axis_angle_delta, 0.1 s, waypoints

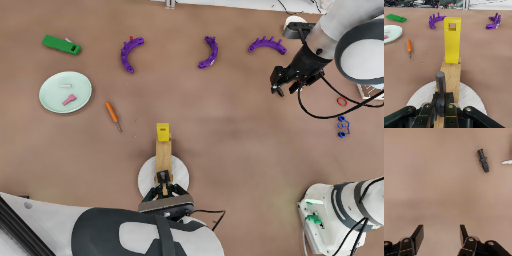R 339 -347 207, 0 1 -100, 3 -100 -1, 58. L 84 24 94, 82 11 -56, 14 -99 1, 12. Camera -3 7 706, 38 -11 -92, -4 -99 10

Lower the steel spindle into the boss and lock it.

right position: 0.1 0.0 0.1; rotation: 0.47 -0.88 0.03 0.4; gripper: 5.8
left position: 0.3 0.1 -0.1; rotation: 0.45 0.83 -0.32 0.3; gripper: 0.0
